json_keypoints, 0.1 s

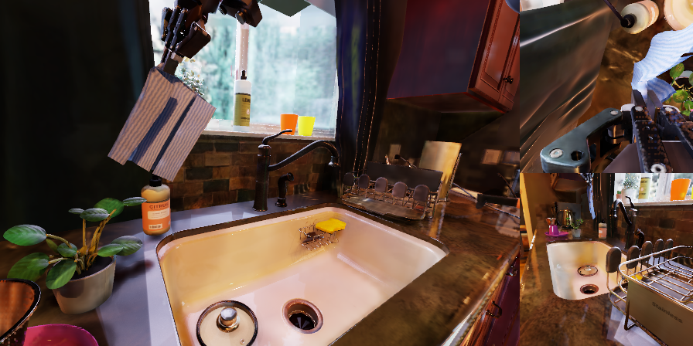R 569 532 389, 39 31 -87, -84 -27 -47, 9. Camera 119 609 281, 82 -54 -20, -54 -84 7
{"arm": {"points": [522.3, 494.5, 493.4, 580.7, 535.7, 396.0, 556.6, 528.1, 382.5]}}

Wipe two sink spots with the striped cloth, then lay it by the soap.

{"arm": {"points": [535.2, 529.0, 493.7, 596.8, 582.9, 405.3, 581.5, 576.5, 393.2]}}
